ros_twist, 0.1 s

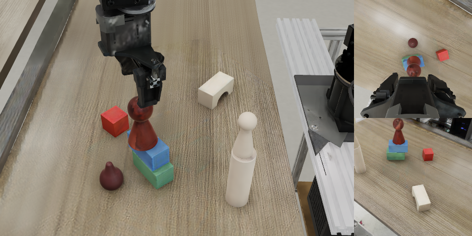R 319 118 161, 2 2 -100, 44 -90 -1, 50. Camera 266 493 460, 2 -72 -69, -100 -2 0

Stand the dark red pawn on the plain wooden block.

twist: {linear: {x: -0.002, y: 0.005, z: -0.011}, angular: {x: 0.00, y: 0.00, z: 0.00}}
gripper: {position: 0.050}
